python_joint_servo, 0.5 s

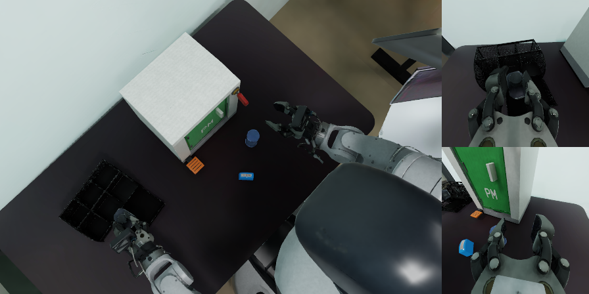R joints -118 -53 84 -117 -65 2 -10, 381 -220 162, 94 34 -10, 34 -94 0, 54. L joints 100 -71 -90 -100 70 1 -4, 472 329 128, 97 -3 -23, -3 -100 0, 27. Camera 253 126 1334, 14 -13 -98, -70 -71 0
right.servo_j([-2.060, -0.933, 1.465, -2.044, -1.132, 0.027, -0.181])
right.gripper.move(0.054)
left.servo_j([1.743, -1.233, -1.575, -1.754, 1.222, 0.018, -0.065])
left.gripper.move(0.027)

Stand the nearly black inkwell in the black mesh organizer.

right.gripper.move(0.055)
left.servo_j([1.566, -1.236, -1.543, -1.580, 1.219, -0.014, -0.066])
left.gripper.move(0.000)
